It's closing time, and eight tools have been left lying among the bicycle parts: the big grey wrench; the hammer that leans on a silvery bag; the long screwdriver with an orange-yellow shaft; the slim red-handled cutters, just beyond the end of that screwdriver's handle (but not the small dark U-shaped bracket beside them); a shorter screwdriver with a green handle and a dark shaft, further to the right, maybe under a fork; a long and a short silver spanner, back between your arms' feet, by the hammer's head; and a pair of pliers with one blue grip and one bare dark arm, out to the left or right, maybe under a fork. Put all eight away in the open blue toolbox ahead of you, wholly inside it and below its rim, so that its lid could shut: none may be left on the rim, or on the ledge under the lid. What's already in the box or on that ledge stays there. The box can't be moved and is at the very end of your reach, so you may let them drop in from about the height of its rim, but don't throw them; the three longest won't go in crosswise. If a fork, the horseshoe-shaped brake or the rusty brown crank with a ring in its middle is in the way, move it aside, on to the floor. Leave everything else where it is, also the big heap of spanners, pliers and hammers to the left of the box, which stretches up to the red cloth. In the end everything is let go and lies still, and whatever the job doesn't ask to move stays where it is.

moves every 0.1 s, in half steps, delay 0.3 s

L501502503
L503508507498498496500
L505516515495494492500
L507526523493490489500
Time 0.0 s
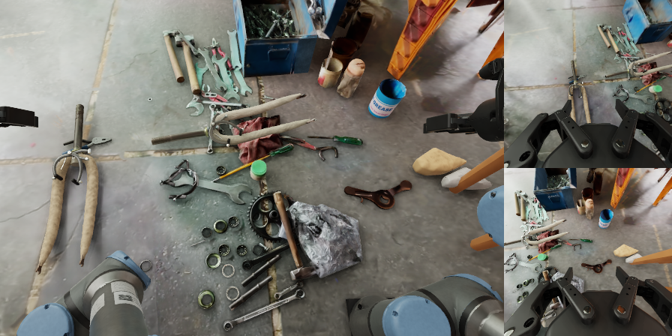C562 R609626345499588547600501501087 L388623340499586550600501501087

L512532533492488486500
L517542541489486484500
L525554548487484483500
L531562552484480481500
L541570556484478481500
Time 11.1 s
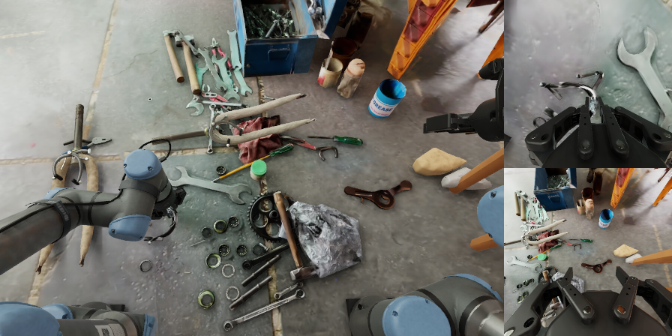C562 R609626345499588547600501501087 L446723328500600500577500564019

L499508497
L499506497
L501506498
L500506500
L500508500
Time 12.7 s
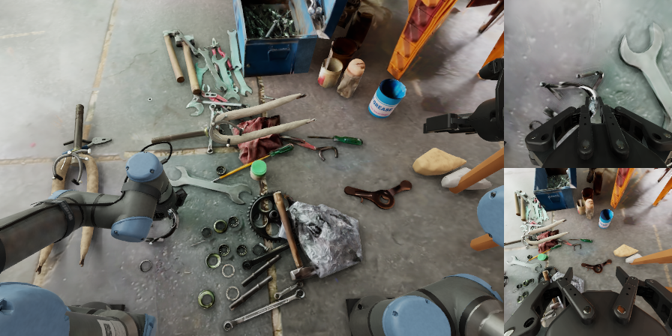C562 R609626345499588547600501501087 L446726328500600500577500564019

L500486500
L500474500
L499468502
L500470500
L500468500
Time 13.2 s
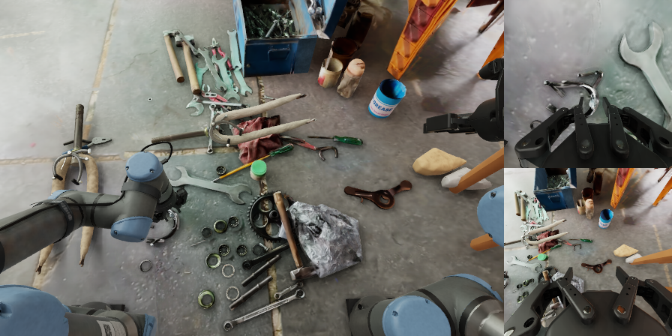C562 R609626345499588547600501501087 L446724328500600500577500564041

L500468500
L500478500
L500490500
hold
hold
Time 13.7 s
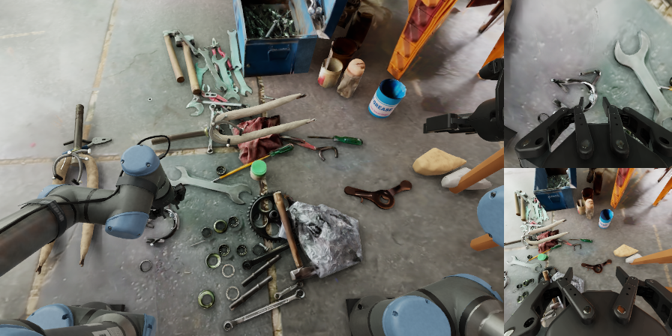C562 R609626345499588547600501501087 L446718328500600500577500564041

hold
L496498510
L488492530500504500500
L471486562500508500500
L454480594500514500500
L433474621500516500500
L413472642500520500500
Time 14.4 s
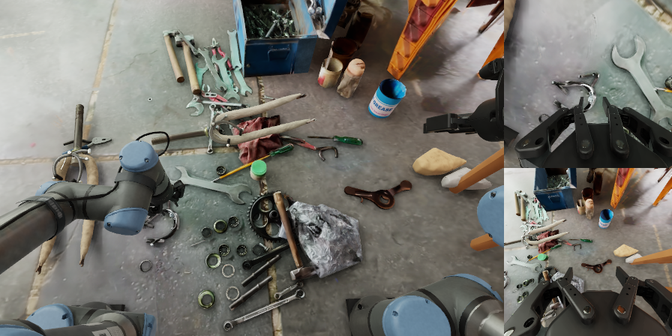C562 R609626345499588547600501501087 L444716333500600500578500562041

L390470653500522500500
L368472658500526500500
L346474656500526500500
L328478650500526500500
L316482636500526500500
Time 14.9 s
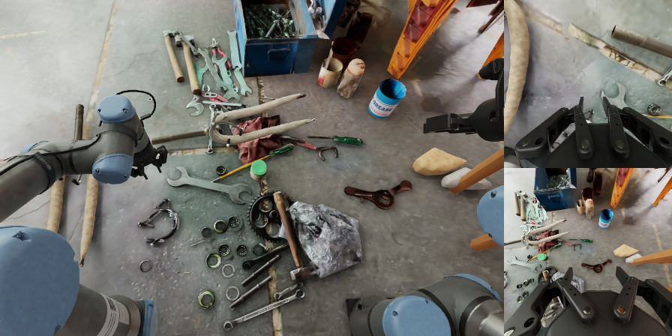C562 R609626345499588547600501501087 L423709364500600500587500549041

L309486620498526499500
L310492600498524499500
L317496580498522499500
L334500560500520500500
L358500544500516500500
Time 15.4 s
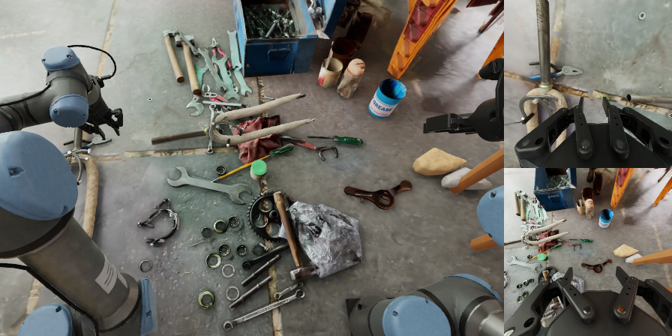C562 R609626345499588547600501501087 L382705394501600500595499530041

L392502528500512500500
L432502515500506500500
L471504506
L495504501
hold
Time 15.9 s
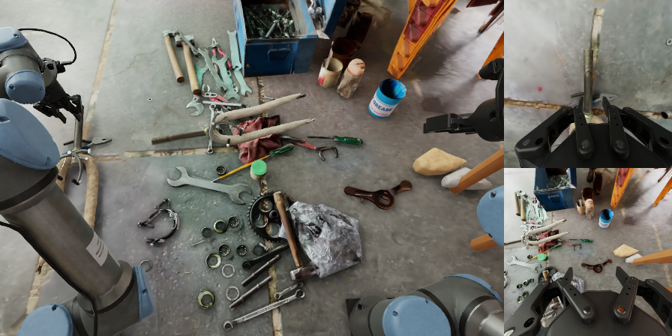C562 R609626345499588547600501501087 L353704404501600500598499519041

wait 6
L500512500500502500507
L502524501500502500507
L503532502500502500507
L503522502
L502522501
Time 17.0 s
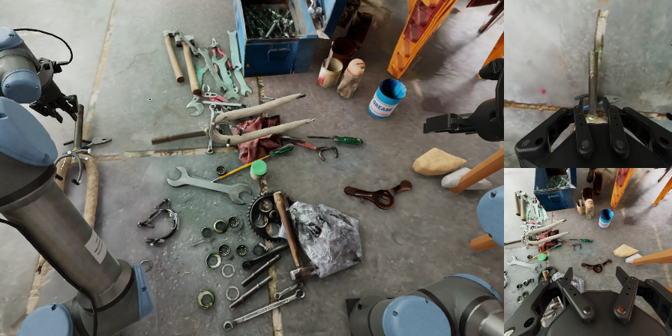C562 R609626345499588547600501501087 L352707404501600500598499518048

L502524501
L502528501
L502524501
L502522501
L503520499
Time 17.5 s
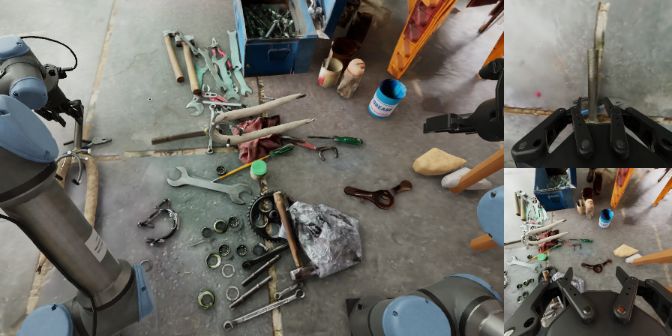C562 R609626345499588547600501501087 L353712405501600500598499518048

L503518499
L500516500
L500516500
L500514500
L500512500
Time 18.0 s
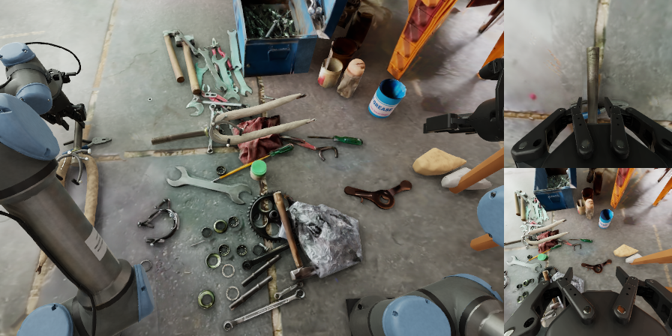C562 R609626345499588547600501501087 L353717405501600500598499518048

L500510500
L500510500
L500508500
L500508500
L500508500
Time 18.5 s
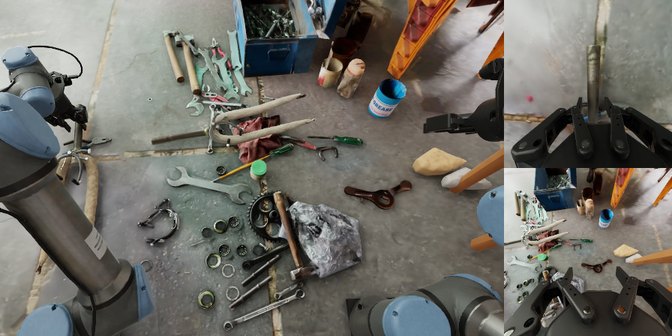C562 R609626345499588547600501501087 L353720404501600500598499518048

L500508500
L500506500
L500506500
L500506500
L500506500
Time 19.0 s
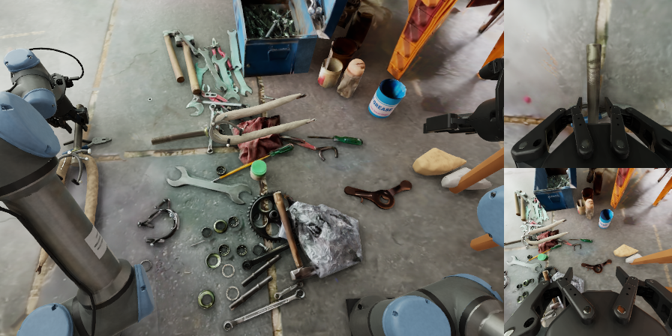C562 R609626345499588547600501501087 L353721405501600500598499518048

L500504500
L500506500
L500506500
L500506500
L500504500
